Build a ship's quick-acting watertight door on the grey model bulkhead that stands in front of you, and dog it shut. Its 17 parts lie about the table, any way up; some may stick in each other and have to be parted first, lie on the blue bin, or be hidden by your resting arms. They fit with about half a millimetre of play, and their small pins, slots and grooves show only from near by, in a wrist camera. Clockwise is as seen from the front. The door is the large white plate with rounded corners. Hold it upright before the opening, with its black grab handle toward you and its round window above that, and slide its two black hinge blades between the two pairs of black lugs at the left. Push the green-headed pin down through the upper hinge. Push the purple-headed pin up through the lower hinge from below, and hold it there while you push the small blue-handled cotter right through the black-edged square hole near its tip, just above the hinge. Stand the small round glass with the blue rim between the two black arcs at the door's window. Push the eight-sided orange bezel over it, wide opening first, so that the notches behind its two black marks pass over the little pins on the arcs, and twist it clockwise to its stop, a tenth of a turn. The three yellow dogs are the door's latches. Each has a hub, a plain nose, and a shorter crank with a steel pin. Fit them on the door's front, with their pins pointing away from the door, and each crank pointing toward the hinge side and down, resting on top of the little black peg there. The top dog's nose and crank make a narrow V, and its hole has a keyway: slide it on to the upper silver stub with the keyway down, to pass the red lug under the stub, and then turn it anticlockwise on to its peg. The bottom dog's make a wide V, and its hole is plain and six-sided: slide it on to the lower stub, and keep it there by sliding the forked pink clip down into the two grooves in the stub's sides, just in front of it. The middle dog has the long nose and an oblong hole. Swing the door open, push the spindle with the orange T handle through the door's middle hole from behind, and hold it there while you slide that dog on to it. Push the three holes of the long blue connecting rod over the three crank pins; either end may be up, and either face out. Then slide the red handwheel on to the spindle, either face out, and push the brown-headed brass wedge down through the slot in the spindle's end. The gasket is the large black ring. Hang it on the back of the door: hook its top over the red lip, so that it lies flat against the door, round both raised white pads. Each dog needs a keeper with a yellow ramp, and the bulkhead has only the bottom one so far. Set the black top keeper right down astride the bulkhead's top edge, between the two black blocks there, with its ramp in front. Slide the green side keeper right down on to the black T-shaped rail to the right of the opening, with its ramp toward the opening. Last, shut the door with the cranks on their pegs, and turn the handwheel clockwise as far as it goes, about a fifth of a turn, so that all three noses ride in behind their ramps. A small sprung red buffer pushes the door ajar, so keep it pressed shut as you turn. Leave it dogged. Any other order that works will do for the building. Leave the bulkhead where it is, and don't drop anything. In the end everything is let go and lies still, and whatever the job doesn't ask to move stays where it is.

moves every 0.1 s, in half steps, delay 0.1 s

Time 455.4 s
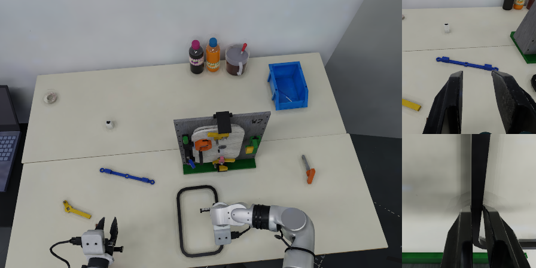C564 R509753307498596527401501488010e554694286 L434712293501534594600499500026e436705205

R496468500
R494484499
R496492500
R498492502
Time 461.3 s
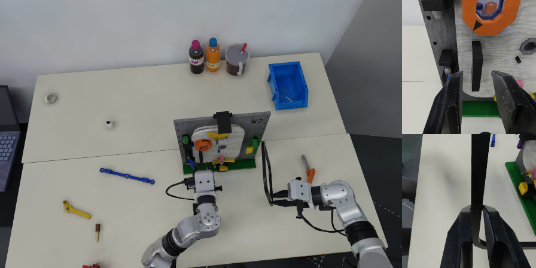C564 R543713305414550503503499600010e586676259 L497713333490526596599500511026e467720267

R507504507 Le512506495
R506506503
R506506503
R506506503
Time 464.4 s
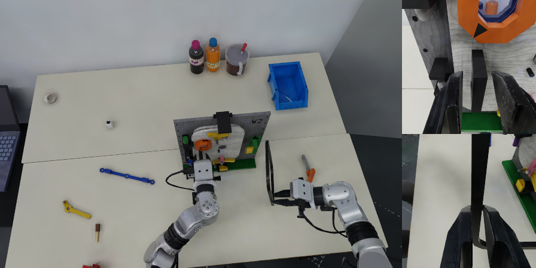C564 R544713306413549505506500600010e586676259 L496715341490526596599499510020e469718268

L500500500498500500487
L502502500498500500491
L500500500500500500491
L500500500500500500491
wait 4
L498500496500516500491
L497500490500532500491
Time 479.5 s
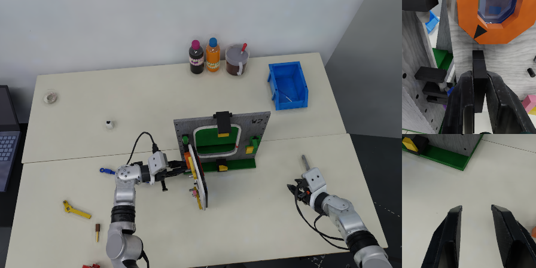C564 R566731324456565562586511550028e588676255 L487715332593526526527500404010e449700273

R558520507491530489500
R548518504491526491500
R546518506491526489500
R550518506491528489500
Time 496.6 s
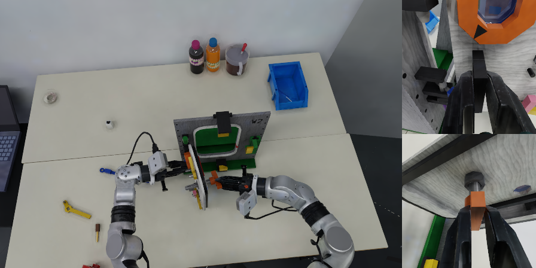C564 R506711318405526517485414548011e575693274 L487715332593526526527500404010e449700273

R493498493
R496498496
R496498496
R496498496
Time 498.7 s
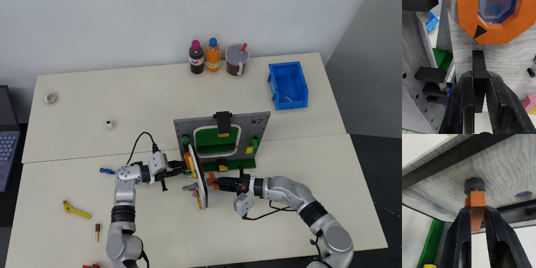C564 R504711317405526516484413547011e575693275 L487715332593526526527500404010e449700273

hold
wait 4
R494500499
R490500497500500502500
R484502497
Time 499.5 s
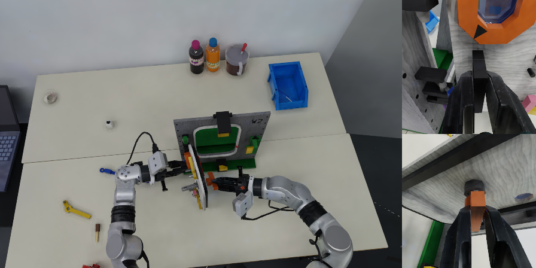C564 R503711317405526516484413547011e575693275 L487715332593526526527500404010e449700273

R488500497
R494500499
hold
hold
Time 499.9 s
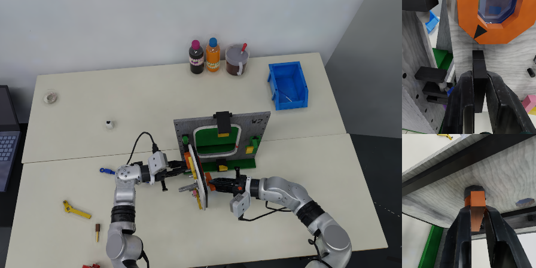C564 R501711317405525516485413547011e574693275 L487715332593526526527500404010e449700273

hold
R498500500500500500490
hold
hold
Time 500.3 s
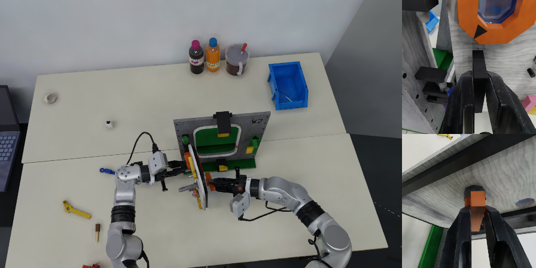C564 R501711317405526516484413547011e574693275 L487715332593526526527500404010e449700273

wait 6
L500500500500500500516
L500500500500500500516
L500500500500500500512
hold
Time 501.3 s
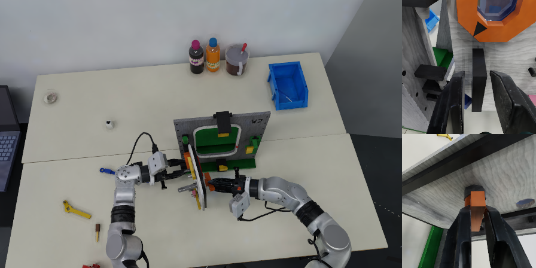C564 R501711317405525515485413547011e574694276 L487716331593527526527500404024e449700273

L488494497
L478490494
L475490492
L484490495
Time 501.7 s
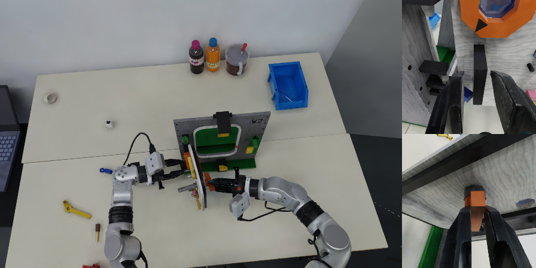C564 R501711317405525515485413547011e574694276 L484715331592528527528500404024e448699272

L486490495
L488488495
L486488497
L486488497
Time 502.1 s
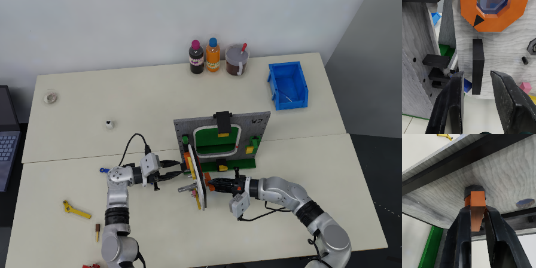C564 R501711317405525515485413547011e574694276 L481715330592528527528500404024e447699271

L484488497
L486486497
L492488499
L498490500
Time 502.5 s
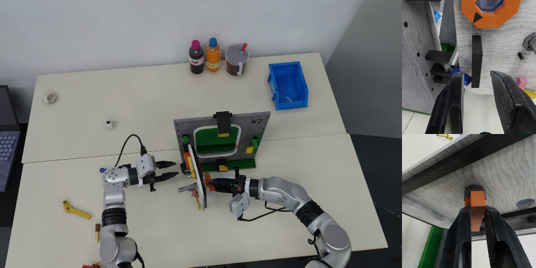C564 R501711317405525515485413547011e574694276 L479714329592528527528499404024e446698271

L500492502
L502490502
L502490502
L504490500
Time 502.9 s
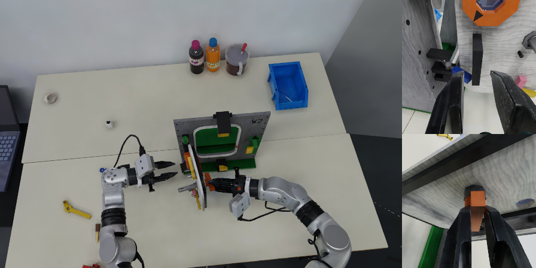C564 R501711317405525515485413547011e574694276 L478714329592528527528499404024e446698271

L504492500
L504494500
hold
hold
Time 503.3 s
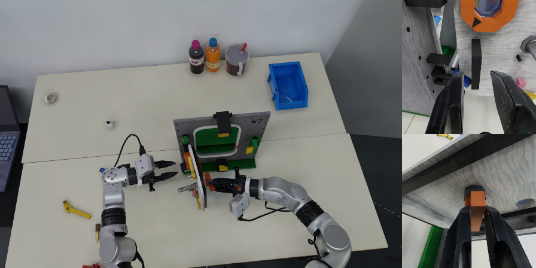C564 R501711317405525515485413547011e574693276 L479713329593527527528500404024e444699270

L491496483
L483494466
L478490454
L486486453
L485508465499502512500
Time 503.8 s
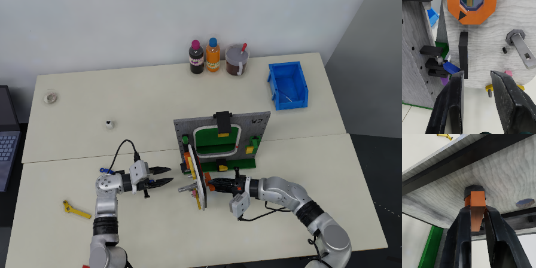C564 R501711317405525515485413547011e574693276 L474713322592527527528499404024e439700264

L486534475498502526500
L479556484494502540500
L469572483494502548500
L465572485494502548500
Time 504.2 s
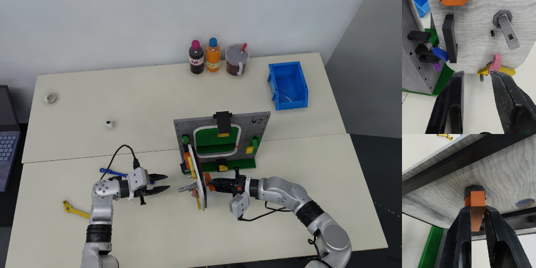C564 R501711317405525515485413547011e574693276 L472717319588540525526502404024e436699261

L461568485496502548500
L455566484496502550500
L449562483498504550500
L445558481496504550500
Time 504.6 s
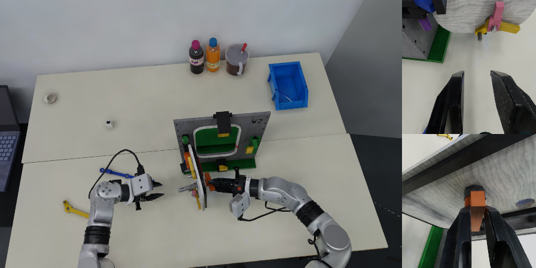C564 R501711317405525515485413547011e574693276 L466728316575563522523506403024e434697259

L443554483498504548500
L439552481498506548500
L437550480498506548500
L433544480498508550500
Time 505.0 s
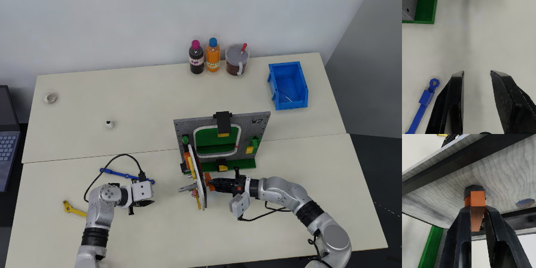C564 R501711317405525515485413547011e574693276 L458737313556581518518509402024e433695258

L432540480498508550500
L428534480498508548500
L424532479498508548500
L424528479498510548500
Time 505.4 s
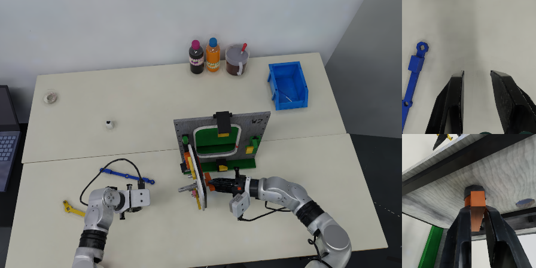C564 R501711317405525515485413547011e574693276 L447744309533593514510512401024e432694256

L421524481500510550500
L419518481500510550500
L417514481498510548500
L419510481498512548500
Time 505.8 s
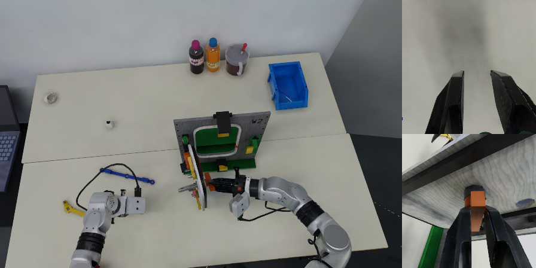C564 R501711317405525515485413547011e574693276 L435747306508599512500512401024e430692254

L419506481498514548500
L421500481498516548500
L423496481498516548500
L443496487499510534500
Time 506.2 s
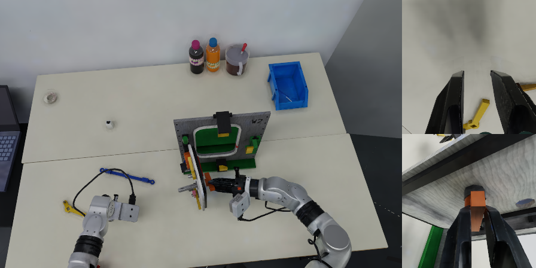C564 R501711317405525515485413547011e574693276 L423748303483598511488509401024e429690253

L451496490497510530500
L451494490498510528500
L449492487497510530500
L463494491498508522500
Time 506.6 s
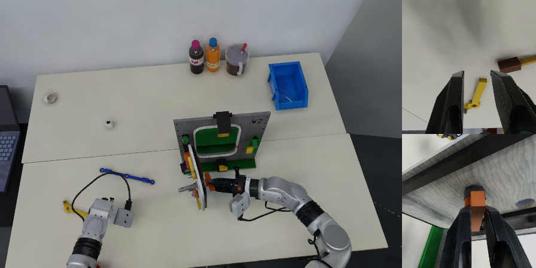C564 R501711317405525515485413547011e574693276 L417748301469594512479506402024e429689251

L467494491498506520500
L467494491498506520500
L467492491498506520500
L469494491498506518500
